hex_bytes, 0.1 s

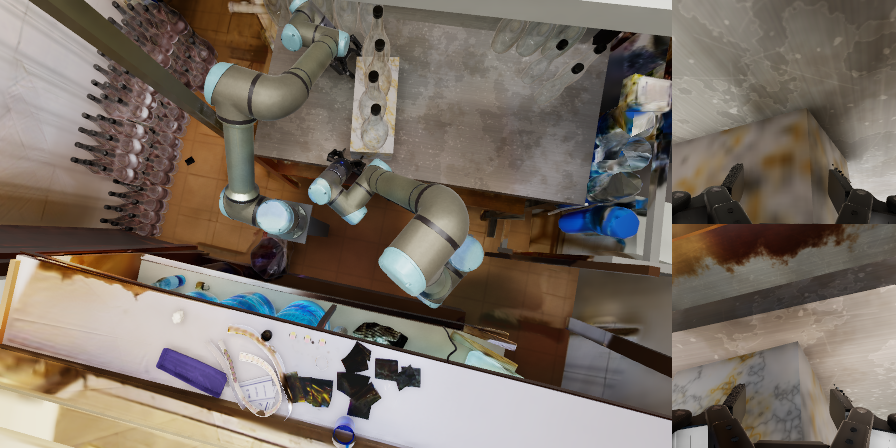R -52 1219 338, 30 74 60, -89 0 45, 70. L -29 1222 680, 66 61 -45, 56 0 83, 71. Camera 1282, -10 99 6, 100 10 0

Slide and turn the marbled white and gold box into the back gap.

7F580A81B8008008003207FC7EC80C800800800319
